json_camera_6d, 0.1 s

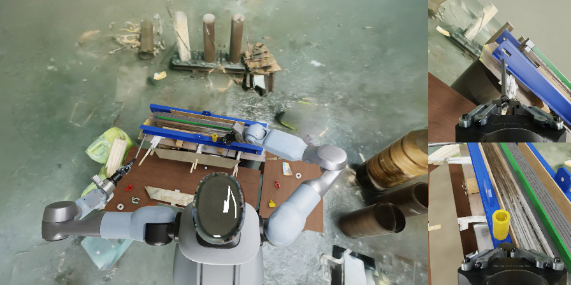R 30 -15 1328, -57 9 82, 45 -79 40, 0. L -473 104 1326, 45 -62 65, 71 -19 -68, 14. Camera 1794, -2 -47 -88
{"right": {"position": [0.030, -0.015, 1.328], "rotation": [-0.684, -0.600, -0.413, 0.455, -0.795, 0.402], "gripper": 0.000}, "left": {"position": [-0.473, 0.104, 1.326], "rotation": [-0.543, -0.762, -0.353, 0.710, -0.192, -0.677], "gripper": 0.014}}

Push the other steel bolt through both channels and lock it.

{"right": {"position": [0.034, -0.009, 1.335], "rotation": [-0.692, -0.602, -0.399, 0.456, -0.792, 0.405], "gripper": 0.000}, "left": {"position": [-0.472, 0.085, 1.321], "rotation": [-0.504, -0.778, -0.376, 0.737, -0.161, -0.656], "gripper": 0.000}}
